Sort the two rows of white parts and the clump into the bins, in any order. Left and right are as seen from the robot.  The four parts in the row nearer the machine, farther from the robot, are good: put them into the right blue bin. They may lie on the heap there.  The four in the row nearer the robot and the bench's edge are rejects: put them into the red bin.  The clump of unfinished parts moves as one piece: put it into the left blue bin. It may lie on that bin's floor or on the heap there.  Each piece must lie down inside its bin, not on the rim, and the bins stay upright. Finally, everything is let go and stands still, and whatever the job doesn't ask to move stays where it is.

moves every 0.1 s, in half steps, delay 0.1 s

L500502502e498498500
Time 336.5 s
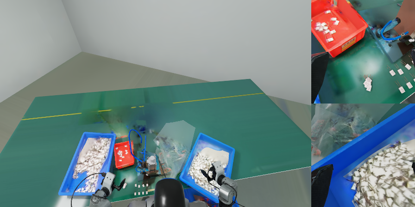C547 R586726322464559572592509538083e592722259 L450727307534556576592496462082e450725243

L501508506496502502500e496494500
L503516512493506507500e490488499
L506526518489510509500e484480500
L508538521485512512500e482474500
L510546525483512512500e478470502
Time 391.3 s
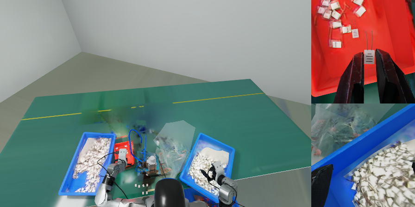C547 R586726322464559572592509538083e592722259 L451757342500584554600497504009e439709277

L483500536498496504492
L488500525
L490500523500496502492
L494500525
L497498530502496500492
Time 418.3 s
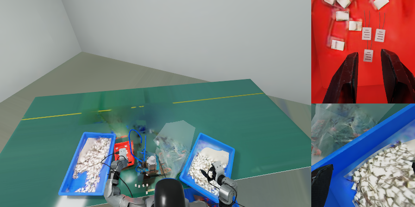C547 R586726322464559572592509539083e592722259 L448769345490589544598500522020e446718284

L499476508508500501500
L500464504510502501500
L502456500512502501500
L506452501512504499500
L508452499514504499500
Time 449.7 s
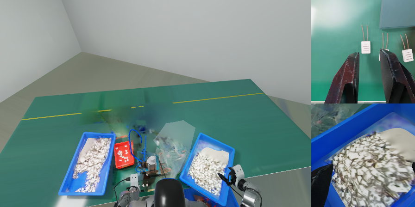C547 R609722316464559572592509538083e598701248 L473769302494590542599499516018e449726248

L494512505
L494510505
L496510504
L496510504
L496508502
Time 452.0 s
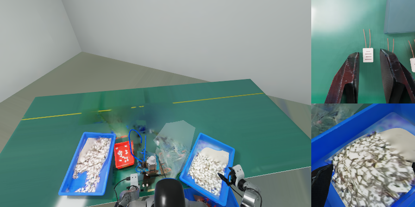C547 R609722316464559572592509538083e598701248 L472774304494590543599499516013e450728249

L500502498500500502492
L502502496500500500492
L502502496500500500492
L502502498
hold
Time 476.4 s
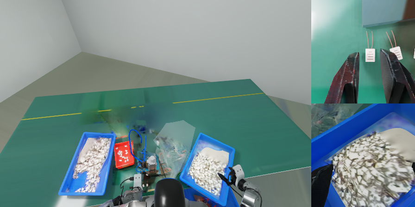C547 R609722316464559572592509538083e598701248 L478771303496590543600500508018e440716262

L502510498
L502510500
L502510500
L502508500
L502504500
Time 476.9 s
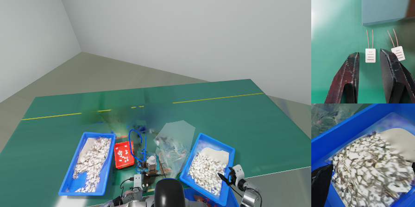C547 R609722316464559572592509538083e598701248 L478773303496590542600500509018e440717261

hold
L504502500
L504502500
hold
hold
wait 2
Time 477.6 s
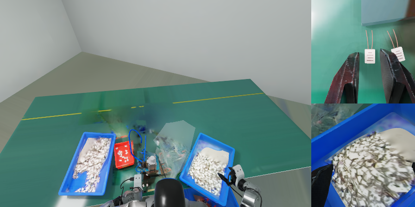C547 R609722316464559572592509538083e598701248 L478774303496590543600500508018e441718261

hold
L502500498500500500482
L500500498500500500482
L496500498500500502492
L498500498500500502492
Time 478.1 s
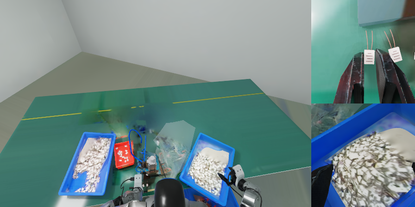C547 R609722316464559572592509538083e598701248 L479774303497590543600499508009e441718261

L498500498500500502492
L498500498
L498500498
L496500498
L498500498
L498500498
L498500498
L498500498
L498500498
L498500498
hold
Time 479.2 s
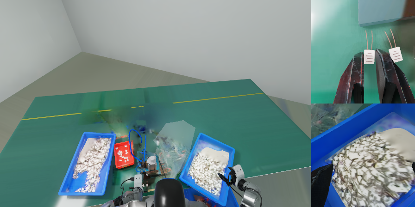C547 R609722316464559572592509538083e598701248 L478774303497590543600500508009e441717261

hold
L499490494506510497492
L501478490514522495492
L514470495521534492492
L529462507527538487492
L537468510525540486492
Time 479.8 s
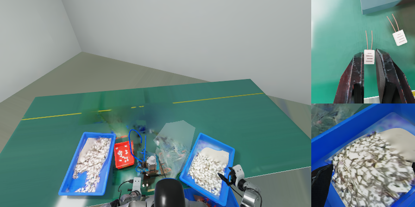C547 R609722316464559572592509538083e598701248 L478772299503588547600499495009e438711258

L539472508523540488492
L543478510521538488492
L543484506517538488492
L543488504513536489492
L540492502511534491492
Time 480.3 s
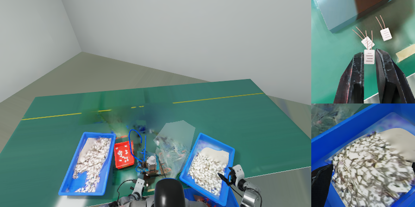C547 R609722316464559572592509538083e598701248 L485767300525580555594494466009e437706258

L538496502509532491492
L538498500507530493492
L538498500505528493492
L538496500505528491492
L536496499505528491492
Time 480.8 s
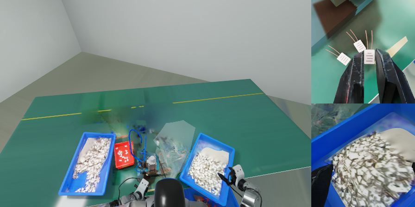C547 R609722316464559572592509538083e598701248 L493766300541575552583492446009e437708259

L536496500505526493492
L538492500505524493492
L538492498505524493492
L538490496503524494492
L538488498503524492492
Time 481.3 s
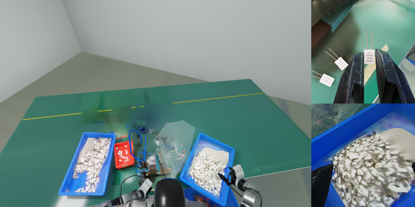C547 R609722316464559572592509538083e598701248 L500766300553571546572491431009e438711262

L538486498503522492492
L540484498503520492492
L538484498503520492492
L538484496503522492492
L536482497503520492492
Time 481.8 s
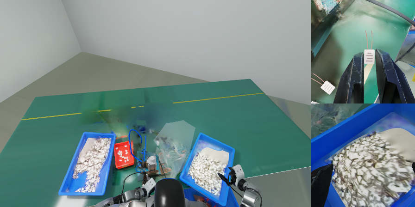C547 R609722316464559572592509538083e598701248 L507763300563567539560490421009e439715265

L538480498503518494492
L538480496503516494492
L538480496501518492492
L536482495499518492492
L536480497501516492492
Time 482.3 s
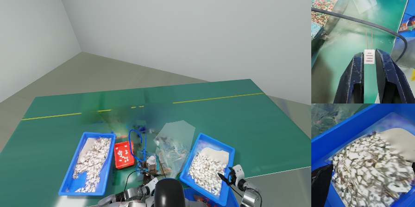C547 R609722316464559572592509538083e598701248 L514760301569564533549491413009e441718269

L536480497501514494492
L536480495501514494492
L536478497499514494492
L534480497499512494492e513506535
L534480499499512494492
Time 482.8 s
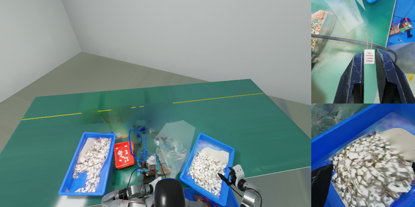C547 R609722316464559572592509538083e598701248 L521757301574561527540491409009e444722275

L536482497499510494492
L534484499500508496492
L532486503500508498492
L533484505502508498492
L533488505500506498492
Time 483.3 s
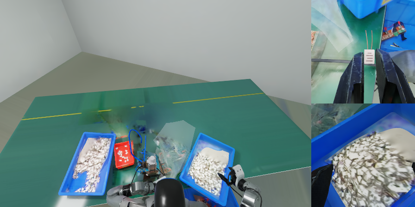C547 R609722316464559572592509538083e598701248 L529753301578559522533491406009e449724282

L533488505
L533488505500504498492
L533488507
L533488507502504500492
L533488509
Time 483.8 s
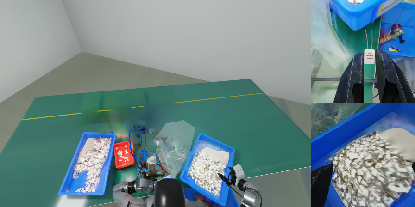C547 R609722316464559572592509538083e598701248 L535751302579559520531492405009e456728288

L533488509
L533488509500500502492
L533488509
L533490509
L533490513502500502492
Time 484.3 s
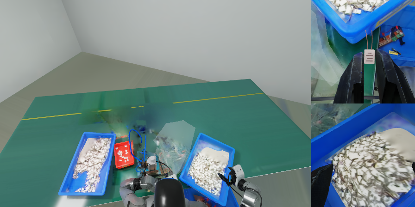C547 R609722316464559572592509538083e598701248 L542750303578560520530493405009e464729293

L535490513
L535490513502498502492
L533492513500496502492
L533490513500496504492
L533490513502496504492
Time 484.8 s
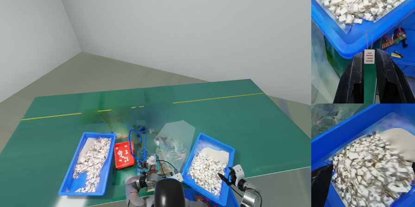C547 R609722316464559572592509538083e598701248 L549749305576561522532495405009e473730297

L533492513502496504492
L533492513502496504492
L535492513500496504492
L535492513500496504492
L536494515
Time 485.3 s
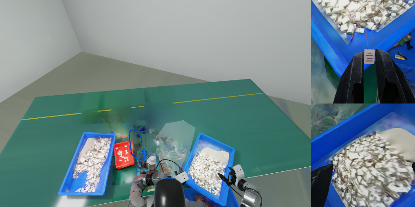C547 R609722316464559572592509538083e598701248 L556748307573564526535498406009e482729299

L536494515500498504492
L538494514502498504492
L538494516502496504492
L534494517
L534496517502498502492
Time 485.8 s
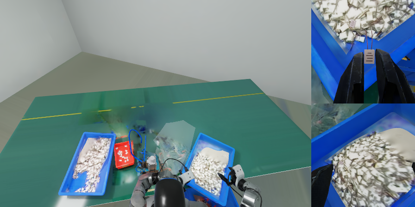C547 R609722316464559572592509538083e598701248 L563749310569567527537500407009e490727301

L536498517500500502492
L538498516500502504492
L538498516
L538500516500502504492
L536502515500504502492
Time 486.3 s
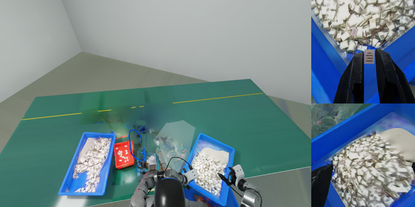C547 R609722316464559572592509538083e598701248 L569751313565570527537502407009e497723302

L534504517500506504492
L532506515500508502492
L532506515500508502492
L529504511500506502492
L527498509
